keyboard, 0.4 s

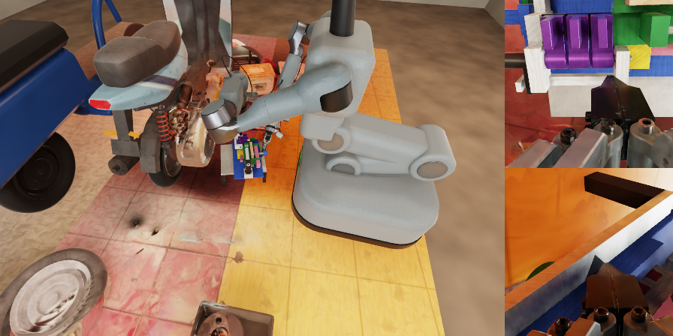R 56 1012 963, -28 66 -70, 7 -71 -70, 0. L -60 883 979, 2 100 2, 9 2 -100, 0. Camera 1126, 0 76 65, 100 0 0

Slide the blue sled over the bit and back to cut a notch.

L> a2 f12 w2
